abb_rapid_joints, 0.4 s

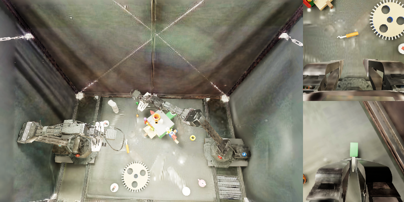R joints -34 52 -36 5 43 -10, 356 99 21, 22 46 -86, 90 -44 0, 5. L joints 0 -38 27 0 84 -1, 3 255 275, 0 -29 -96, -100 -1 0, 34. Camera -223 0 1250, 44 0 -90, 2 -100 1
T_ROB_R: MoveAbsJ [-34.0,52.3,-36.2,5.5,43.2,-10.3], vmax, fine, tool0;
T_ROB_R: g_MoveTo 4.6;
T_ROB_L: MoveAbsJ [-0.2,-38.1,26.8,-0.1,83.6,-0.6], vmax, fine, tool0;
T_ROB_L: g_MoveTo 33.9;

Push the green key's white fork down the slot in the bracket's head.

T_ROB_R: MoveAbsJ [-34.0,51.3,-36.9,5.3,44.8,-10.3], vmax, fine, tool0;
T_ROB_R: g_MoveTo 0.0;
T_ROB_L: MoveAbsJ [-1.3,-37.2,26.3,0.8,81.9,2.2], vmax, fine, tool0;
T_ROB_L: g_MoveTo 41.5;
